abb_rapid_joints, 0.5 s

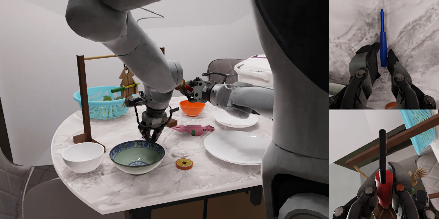R joints -96 -98 81 -97 18 -9 -1, 490 -128 165, 100 5 -1, -3 47 -88, 7. L joints 7 -74 26 -79 -31 45 -21, 448 58 22, 30 -6 -95, -18 -98 0, 10. Camera -193 560 407, 71 -63 -32, -66 -75 0
T_ROB_R: MoveAbsJ [-95.8,-98.0,80.9,-96.6,17.9,-8.9,-1.3], vmax, fine, tool0;
T_ROB_R: g_MoveTo 7.4;
T_ROB_L: MoveAbsJ [6.9,-73.7,25.5,-78.8,-30.6,44.8,-20.6], vmax, fine, tool0;
T_ROB_L: g_MoveTo 9.5;

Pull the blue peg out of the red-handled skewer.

T_ROB_R: MoveAbsJ [-96.0,-99.1,81.9,-96.4,29.6,-8.5,2.1], vmax, fine, tool0;
T_ROB_R: g_MoveTo 0.0;
T_ROB_L: MoveAbsJ [5.1,-74.6,28.2,-78.8,-34.4,43.9,-18.5], vmax, fine, tool0;
T_ROB_L: g_MoveTo 0.0;
